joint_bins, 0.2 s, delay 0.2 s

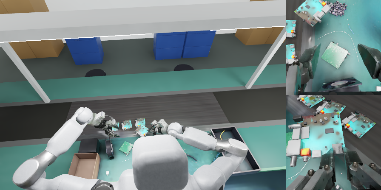R joints -7 36 -42 114 74 -41 12, 494 -22 145, 46 54 -71, 77 -64 0, 17. L joints 141 18 -114 -103 -44 22 71, 415 200 280, 2 -59 -80, -100 -1 -2, 59. Camera -124 46 1228, 68 -3 -73, -7 -100 -2

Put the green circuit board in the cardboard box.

139 127 115 128 133 133 130 0 134 174 134 159 143 97 140 117
